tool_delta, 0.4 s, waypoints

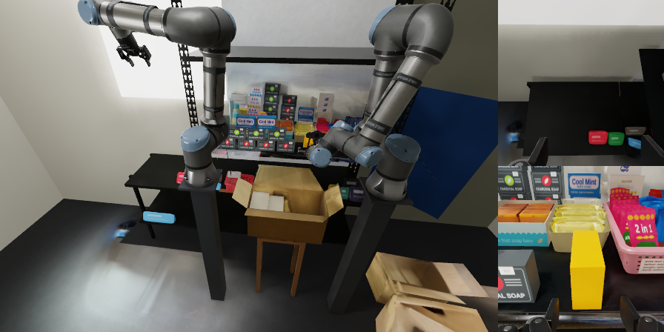R 308 577 1003, 12 41 90, 99 0 -13, 62. L -550 216 1243, 8 88 47, 99 -3 -13, 87. Camera 629, 0 56 83, 100 0 0

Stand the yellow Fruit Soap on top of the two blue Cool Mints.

R521500562501500499499 L500500500500500501501
